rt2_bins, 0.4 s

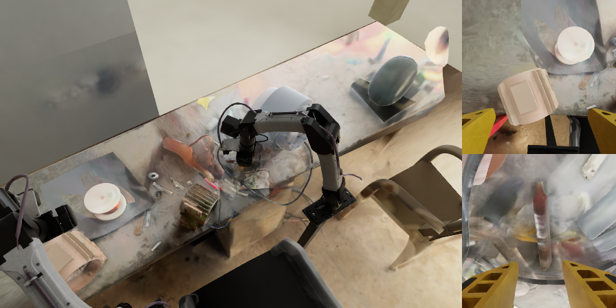R 330 -214 60, 9 -4 -100, 77 -63 9, 44. L 273 450 313, 47 2 -88, 2 -100 -1, 94. Camera -194 189 1037, 48 -31 -82, -52 -85 2

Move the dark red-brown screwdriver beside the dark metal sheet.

0 129 128 128 128 128 129 139 128 128 128 128 128 128 0
